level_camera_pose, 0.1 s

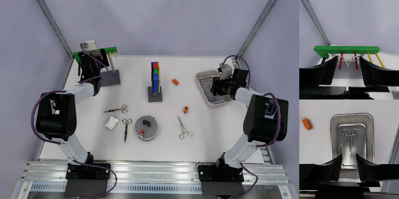R 376 792 552, -18 65 74, 97 1 23, 48. L -291 636 659, -18 6 98, 98 0 18, 73. Camera 854, -1 85 52, 100 1 0
R594698388482565574597501523048 L427659415482506598598500518073

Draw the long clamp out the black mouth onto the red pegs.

R594698388483565574597500523048 L427660417481507598598498519032
